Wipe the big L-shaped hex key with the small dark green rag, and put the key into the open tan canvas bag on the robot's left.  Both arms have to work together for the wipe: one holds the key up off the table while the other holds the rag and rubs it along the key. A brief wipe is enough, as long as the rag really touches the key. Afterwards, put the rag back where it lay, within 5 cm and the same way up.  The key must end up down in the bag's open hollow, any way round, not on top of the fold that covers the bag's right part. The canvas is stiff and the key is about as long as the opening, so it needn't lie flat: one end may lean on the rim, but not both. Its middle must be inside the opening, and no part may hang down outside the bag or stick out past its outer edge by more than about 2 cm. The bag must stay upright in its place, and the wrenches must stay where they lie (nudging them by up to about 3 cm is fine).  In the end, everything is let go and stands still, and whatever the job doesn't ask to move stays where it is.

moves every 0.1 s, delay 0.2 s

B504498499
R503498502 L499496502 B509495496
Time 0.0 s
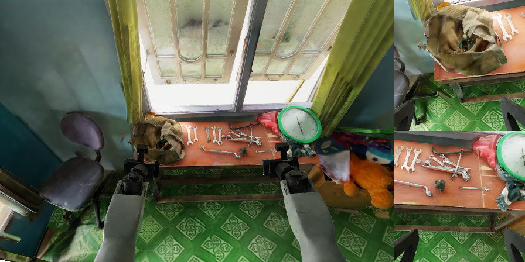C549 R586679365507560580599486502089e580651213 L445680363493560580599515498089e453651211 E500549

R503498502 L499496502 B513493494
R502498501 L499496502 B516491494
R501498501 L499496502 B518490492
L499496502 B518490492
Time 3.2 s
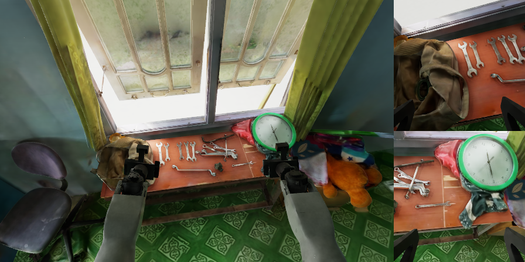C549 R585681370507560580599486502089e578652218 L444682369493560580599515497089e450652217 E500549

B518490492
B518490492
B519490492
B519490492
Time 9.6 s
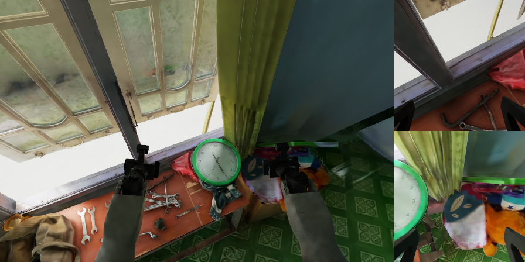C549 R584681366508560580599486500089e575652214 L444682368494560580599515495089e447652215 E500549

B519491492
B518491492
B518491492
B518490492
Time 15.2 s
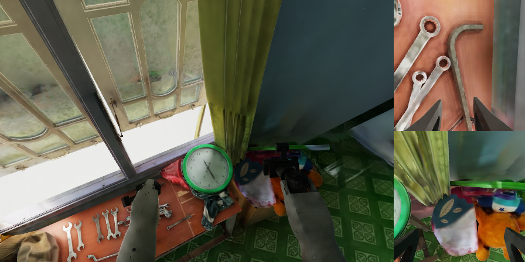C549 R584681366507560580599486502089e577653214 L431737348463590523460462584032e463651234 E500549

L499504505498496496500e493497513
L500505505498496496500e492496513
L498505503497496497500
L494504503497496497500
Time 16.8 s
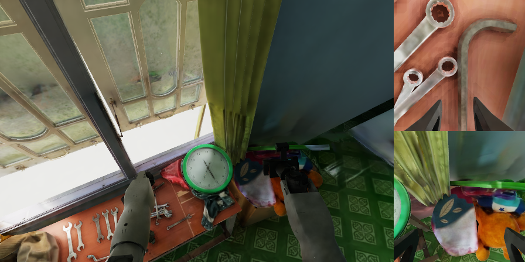C549 R584681366507560580599486502089e577653214 L430747350476597507442480579032e459646250 E500549

L497504503
L497505503
L497505503e493497507
L497505503e493497507
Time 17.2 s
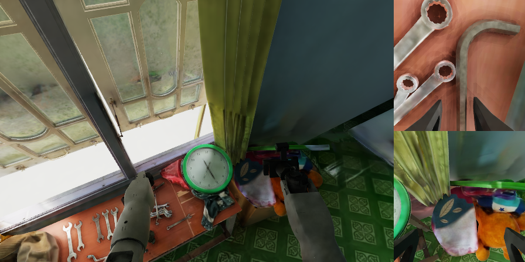C549 R584681366507560580599486502089e577653214 L429749351476597507442480579032e458645252 E500549

L494504502
L500500500500500500500
L500500500
L499502497
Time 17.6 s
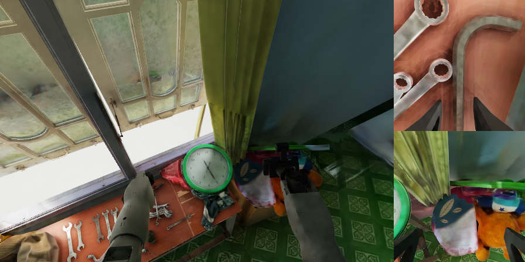C549 R584681366507560580599486502089e577653214 L429749352477597507441480578032e457644254 E500549

L498501499
L499502499500500500490
L499503499500500500490
L498503499500500501490
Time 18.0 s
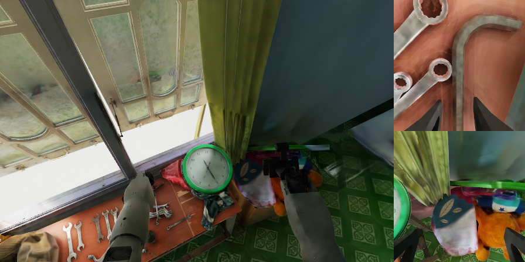C549 R584681366507560580599486502089e577653214 L429749352477597507441481578028e457644254 E500549

L497502500
L496502500500500501479
L498501499500500500482
L498501498500500500490
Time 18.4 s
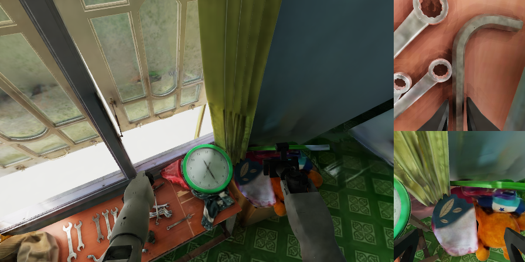C549 R584681366507560580599486502089e577653214 L429750352477597507441481578011e457644255 E500549

L498501499500500500490
L499502498500500500490
L499501499
L499501499
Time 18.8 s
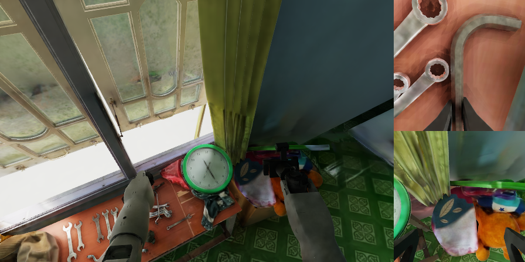C549 R584681366507560580599486502089e577653214 L429750352477597507441481578011e457644255 E500549

L498501499
L498501499
L499501498
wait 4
L499488498500501501490
L499474497501502501490
L496466494507508503490
L493463493512512505490
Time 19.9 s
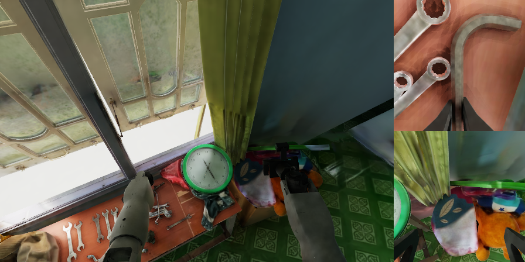C549 R584681366507560580599486502089e577653214 L430747351479598507441482579011e456646249 E500549

L497469488513516506490e482515440
L502476483513516507490e481512440
L506482483513516506490
L508485484513515505490
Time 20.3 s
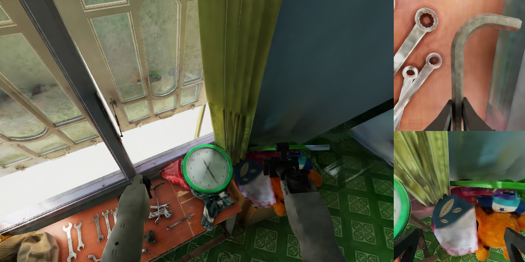C549 R584681366507560580599486502089e577653214 L430735348476593527458465584011e452650231 E500549

L509486486512515505490
L511484489513515505490
L512486489513515505490
L512488488513515505490
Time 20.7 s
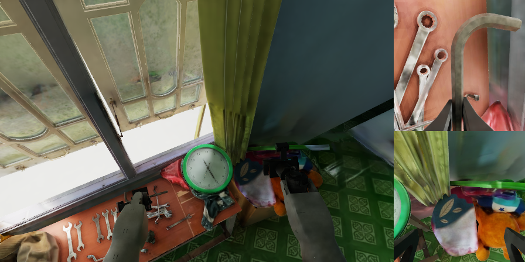C549 R584681366507560580599486502089e577653214 L435730342479586547478449583011e447652212 E500549

L513490487512515505490
L513490488513515506490
L513490489513515506490
L513491489512515506490
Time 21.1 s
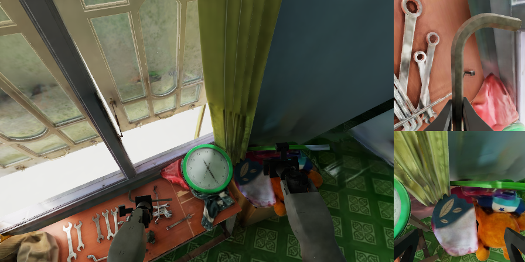C549 R584681366507560580599486502089e577653214 L440727337486574565497434575011e443651200 E500549

L514492490513515505490
L514491491513515505490
L513493491511514505490
L511494493510512505490
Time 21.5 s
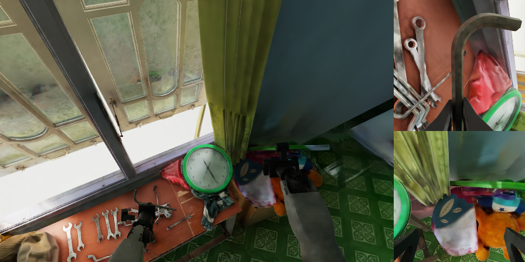C549 R584681366507560580599486502089e577653214 L446725333496563578514423563011e438649191 E500549

L508494496509510504490
L504495499505505502490
L503495499504504502490
L506494500506505502490
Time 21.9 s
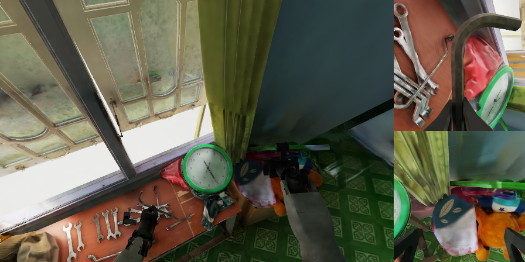C549 R584681366507560580599486502089e577653214 L450724329506553584526418550011e433646187 E500549

L507494500507507502490
L506496498505506503490
L506496498505506503490
L505495500505504502490
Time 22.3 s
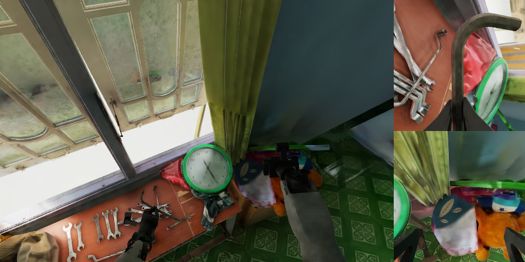C549 R584681366507560580599486502089e577653214 L452723329511548587531415543011e431646186 E500549

L502496501503502501490
L501497502
L501495504
L501494505
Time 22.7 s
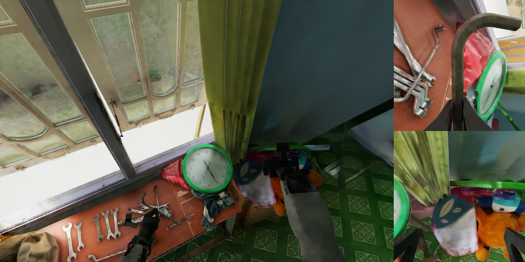C549 R584681366507560580599486502089e577653214 L453723327513546588533415540011e430645185 E500549

L501495505
L501495504
L501495504
L501494505
L501495505
L501494505
L501494504
L501494505
L501494505
L501495505
L501494505
L501494505
L501494505
L501494505
L502495504
L502495504
L501496503
L501497503
L501497502
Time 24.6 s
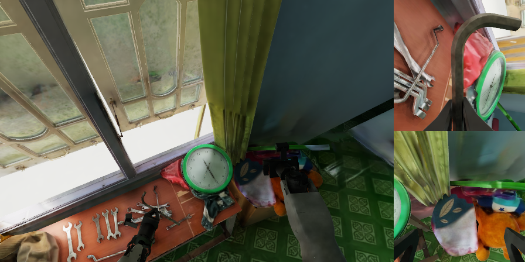C549 R584681366507560580599486502089e577653214 L453723327513545588534414539011e430645185 E500549

L501498502
L501498502
L501499501
L500499501
L500498502 B499503506
B497506511
B495509516
B494512518
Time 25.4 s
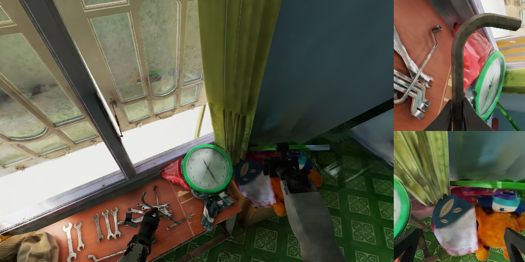C549 R584681366507560580599486502089e577653214 L453722328513545588534414539011e430645185 E500549

B493513519
B492514519
B492514519
B491514519
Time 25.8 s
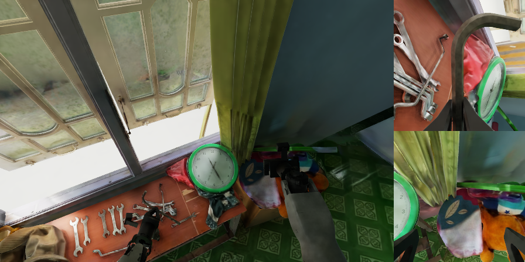C549 R585681365506560580599486503089e580653213 L455723325513545589534414539011e433646183 E500549

B491514519
B491513519
B491513519
B491513519
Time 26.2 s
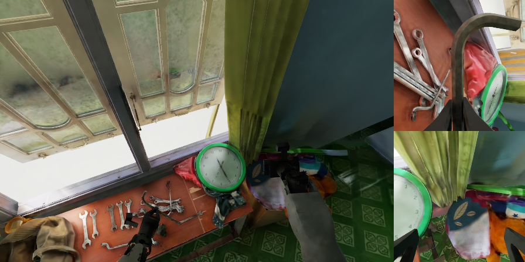C549 R580677370506560580599486502089e574649218 L449719331513545588534414539011e426642189 E500549

B491513519
B491514519
B491514519
B491514519
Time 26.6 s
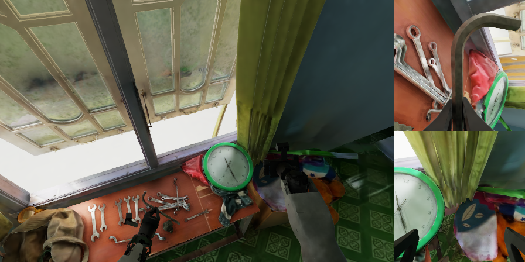C549 R585681365506560580599486503089e580653212 L455722325513545589534414539011e433645183 E500549

B491514519
B491514519
B491513518
B491513519
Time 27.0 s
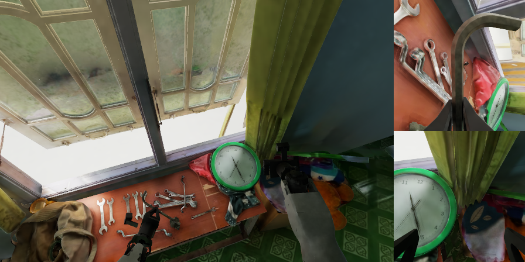C549 R582685363506560580599486503089e577657211 L452727324513545589534414539011e429650182 E500549

B491513519
B491514519
B491514519
B491514519
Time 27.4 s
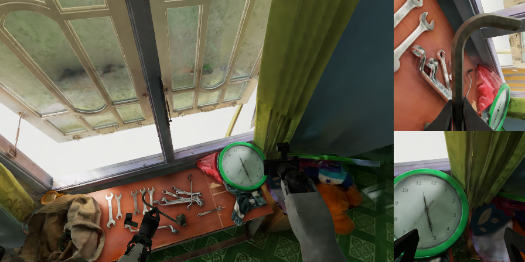C549 R582681361506560580599486503089e576653208 L452722321513545589534414539011e429645179 E500549

B491514519
B491514518
B491513518
B493510513
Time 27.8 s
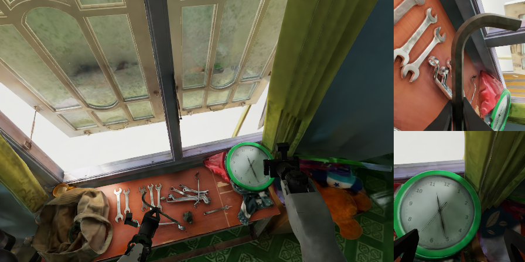C550 R585682362507560580599486502089e579654210 L455723324513545588534414538011e431646182 E500549

B496507508
hold
hold
hold
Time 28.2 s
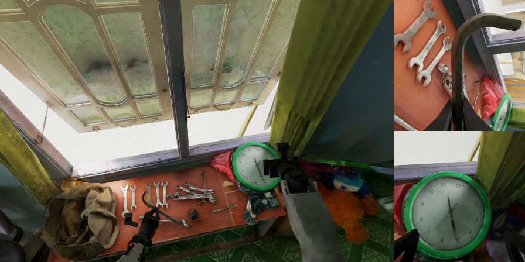C549 R586681367506560580599486503089e581652215 L456722327513545589534414539011e433645185 E500549

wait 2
R488508494498496500500
R476515489497492499500
R469521485495489499500
R483517487496493499500
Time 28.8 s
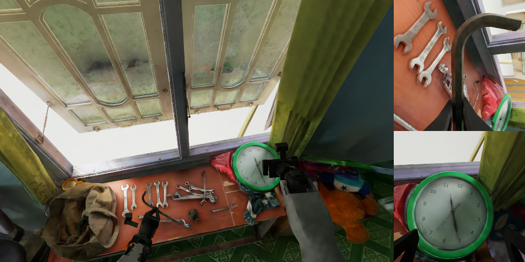C549 R581682366502561579599486508089e581652214 L456722327513545589534414539011e433645185 E500549

R486516488497494498500
R481518488496493498500
R474522485495490498500
R480517488496493499500
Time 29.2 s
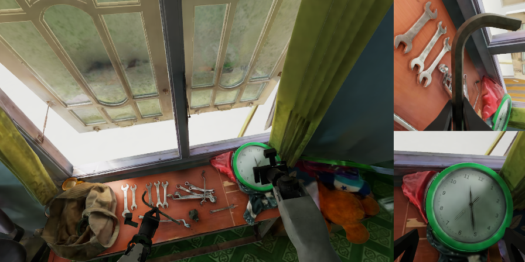C549 R573688362495564577597485519089e584652211 L456722327513545589534414539011e433645185 E500549

R485516488497494499500
R481518487496493499500
R475522484495490498500
R481517488496493499500
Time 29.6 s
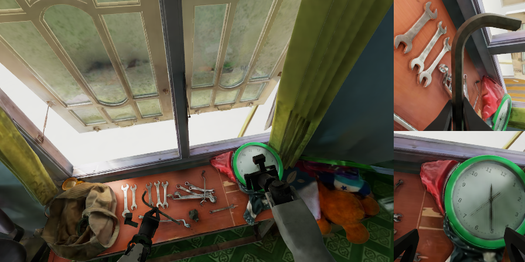C549 R563694357487568572594486530089e586652210 L456722327513545589534414539011e433645185 E500549

R483516489497493499500
R481517489496492499500
R476521486495490498500
R482515490497494499500
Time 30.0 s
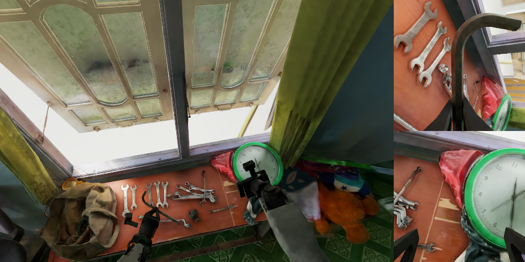C549 R554701351480572567590487541089e588651210 L456722327513545589534414539011e433645185 E500549

R483512493498494499500
R480516490497492498500
R475520488496490498500
R481513492497493499500
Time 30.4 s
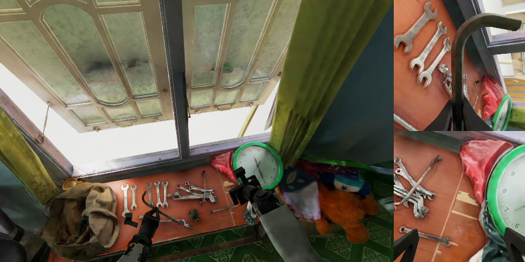C549 R546706347475575561586488550089e589651210 L456722327513545589534414539011e433645185 E500549

R484512493497494499500
R480515491497492499500
R475519489496490499500
R482514491497493499500
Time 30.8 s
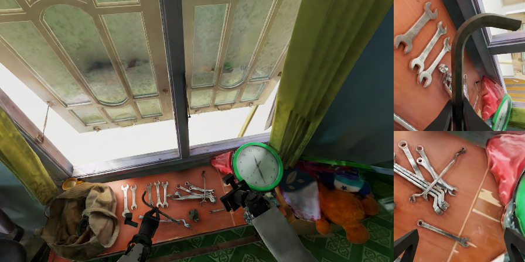C549 R535713342468578554579490561089e590651213 L456722327513545589534414539011e433645185 E500549

R484513493498494499500e494501505
R480516491497492498500e493501507
R472520488496491499500
R476511492497494500500
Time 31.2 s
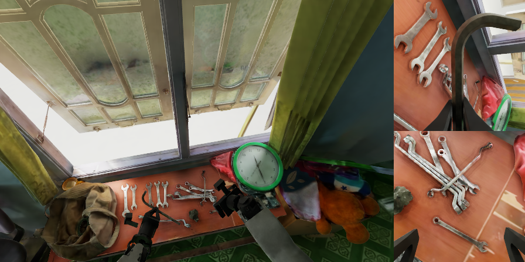C549 R528720338465581546571492569089e590651215 L456722327513545589534414539011e433645185 E500549

R476510492497493500500
R476515490497491499500
R476518491497491499500
R482512494497494499500
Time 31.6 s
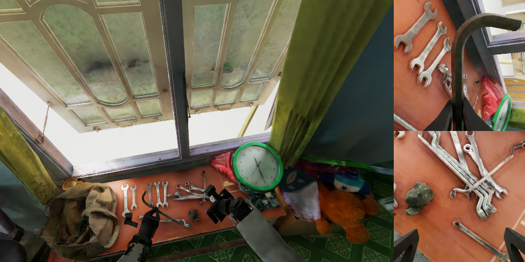C549 R517726333460584538563495577089e587651219 L456722327513545589534414539011e433645185 E500549

R483510495497495500500
R484508496498495500500
R486508496499495499500
R488507496499496499500
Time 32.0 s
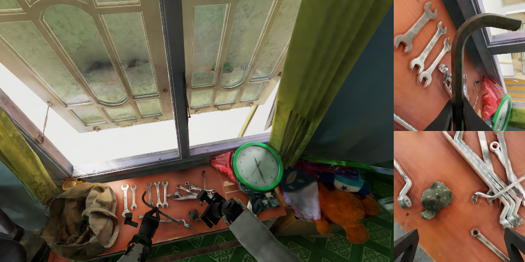C549 R511731329458585531556498583089e586651223 L456722327513545589534414539011e433645185 E500549

R489506496499497500500
R491504497499498500500
R492503498499498500500
R492503498499497500500
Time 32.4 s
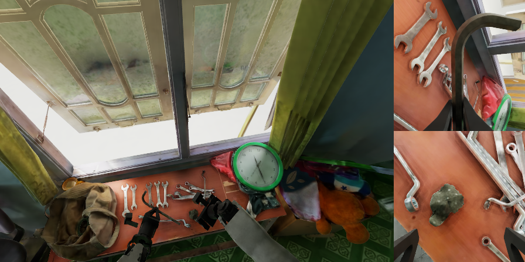C549 R507733328457586528553499585089e584651225 L456722327513545589534414539011e433645185 E500549

R493504498
R493503499500498500500
R495502499
R496501500
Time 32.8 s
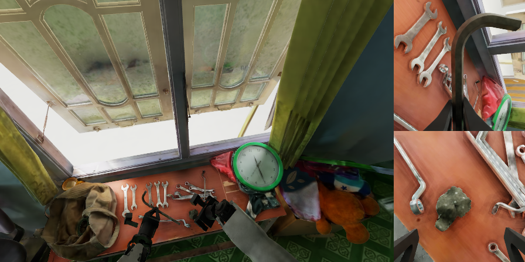C549 R505735327456586526551500586089e583651226 L456722327513545589534414539011e433645185 E500549

hold
hold
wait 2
R497502499500501500478
R495504499499502500478
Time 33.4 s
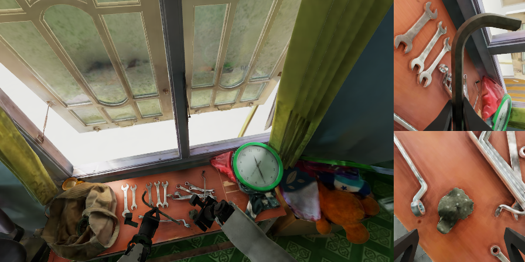C549 R504735326456586525550500587089e582651226 L456722327513545589534414539011e433645185 E500549

R495504499499502500488
R495504498500503500500
R496505498500503500500
R496506497499503500500
